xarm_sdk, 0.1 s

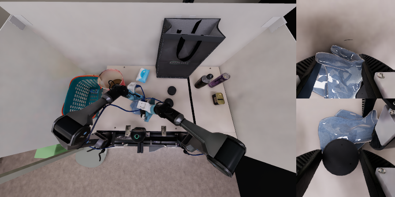R 210 6 60, 14 45 -88, 96 -29 0, 74. L 298 54 33, 6 -35 -93, -19 -92 33, 71. Camera 110 -25 690, 28 0 -96, 1 -100 0
right.set_servo_cartesian([210.1, 5.5, 60.3, 179.9, -28.2, 73.2])
right.set_gripper_position(662)
left.set_servo_cartesian([297.8, 54.0, 32.7, 160.3, -6.8, -9.2])
left.set_gripper_position(641)

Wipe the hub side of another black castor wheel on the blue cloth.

right.set_servo_cartesian([231.0, -3.1, 57.3, 180.4, -27.0, 73.0])
right.set_gripper_position(497)
left.set_servo_cartesian([295.5, 54.5, 32.4, 160.6, -6.2, -9.7])
left.set_gripper_position(404)
